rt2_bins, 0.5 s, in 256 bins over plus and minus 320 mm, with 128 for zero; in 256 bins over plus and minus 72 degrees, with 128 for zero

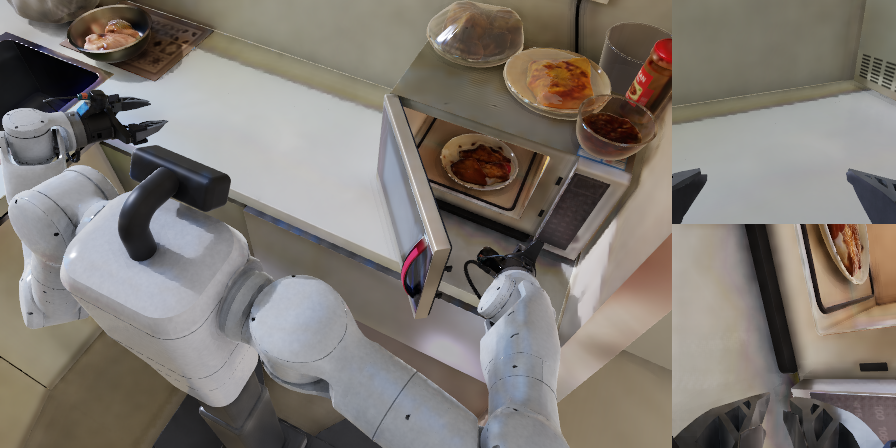R 457 -433 82, 83 9 -55, 55 -25 80, 14. L 357 411 191, 89 -35 -28, -37 -93 -1, 79. Camera -205 -362 951, 52 28 -81, 47 -88 0

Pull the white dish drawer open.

0 103 125 125 153 130 108 210 128 128 128 128 128 128 0
